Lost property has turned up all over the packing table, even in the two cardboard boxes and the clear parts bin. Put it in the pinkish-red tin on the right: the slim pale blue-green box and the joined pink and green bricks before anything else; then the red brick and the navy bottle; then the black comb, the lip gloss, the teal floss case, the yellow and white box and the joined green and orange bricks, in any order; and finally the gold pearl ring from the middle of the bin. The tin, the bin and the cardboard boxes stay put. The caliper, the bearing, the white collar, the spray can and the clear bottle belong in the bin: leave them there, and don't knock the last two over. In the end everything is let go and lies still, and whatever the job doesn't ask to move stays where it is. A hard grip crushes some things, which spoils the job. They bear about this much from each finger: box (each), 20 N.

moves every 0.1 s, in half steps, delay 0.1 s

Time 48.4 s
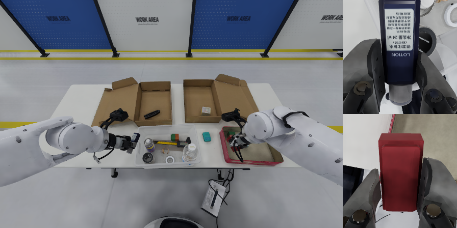C555 R573645311499599517597497524033e620573238 L462634306543586528589465471027e386545236

R552498520500510500500e514476498 L552480517501504488500
R561502524503512500500e515476496 L558482519499504487500
R558504519502510497500 L547486514500502490500
R550510516501510498500 L547486516500502490500
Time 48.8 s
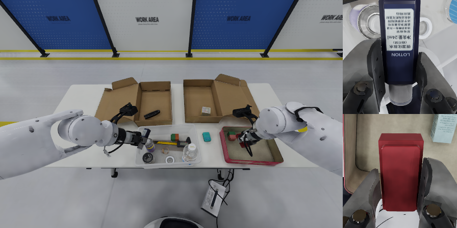C555 R584645315501598518598496518033e622571236 L472631309550582527585458468027e390546241

R557516521503510500500 L559486517498504489500
R552514517503510500500 L553488515500504490500e519520521
R550518516503510500500 L550492516498502489500e519524521
R555524522504512501500 L559492517496504488500
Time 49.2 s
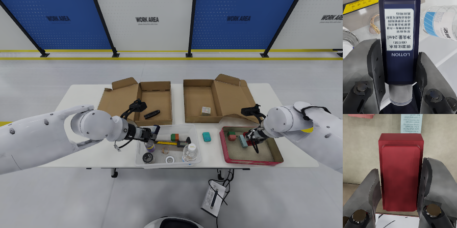C555 R593648319502598520599495512033e623571235 L482629312556579524581452467027e394548246

R548520515503510500500 L550490513499504492500
R542522513503510500500 L548494515499504492500
R543526518506510502500 L559496520498504489500
R540526513504508501500 L554494517497504490500
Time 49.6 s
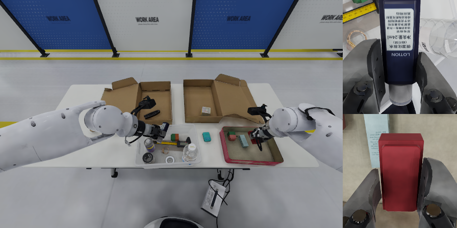C555 R603653322504597524600495504033e623572235 L494628315563575521576446464027e400551251

R541530515504508501500 L552496517497504490500
R545538520507510500500 L561496518498504489500e537530524
R538532512504508501500 L548498512499504492500e530528516
R527532510 L548500515497504493500
